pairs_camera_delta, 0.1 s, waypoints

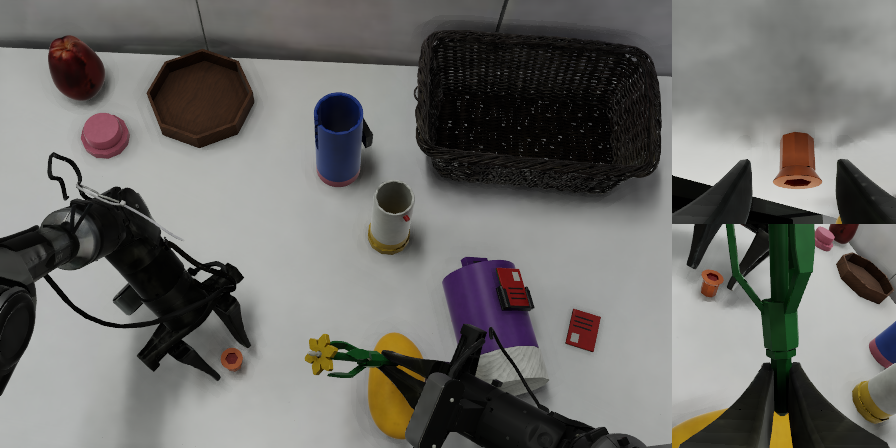R 59 146 854, -75 -33 57, 36 -93 -7, 9. L -129 150 943, 46 69 56, 65 -69 31, 43. Camera 951, 0 -41 -91

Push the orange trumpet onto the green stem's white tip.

R: position x=+0 y=+0 z=+0 rotation rx=+0.1 ry=-0.1 rz=+0.0 grip=-9 | L: position x=+6 y=+7 z=+6 rotation rx=+0.2 ry=-0.2 rz=-0.8 grip=-1
